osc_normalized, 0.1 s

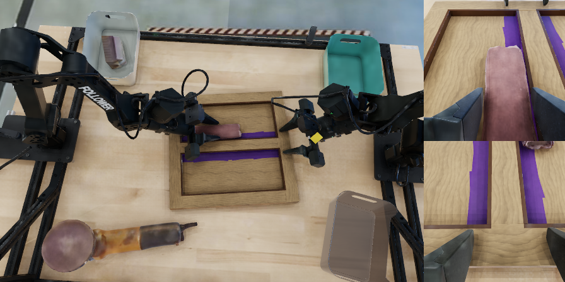R 29 -165 35, -9 71 -70, 99 12 0, 57. L 46 27 39, 11 -85 -51, -99 -12 0, 38. Camera -276 25 795, 36 1 -93, 6 -100 1

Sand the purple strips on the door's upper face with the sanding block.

[0.000, 0.000, 0.000, 0.000, 0.000, 0.000, -0.39, -0.004, 0.039, 0.002, 0.012, -0.007, -0.002, 1.00]
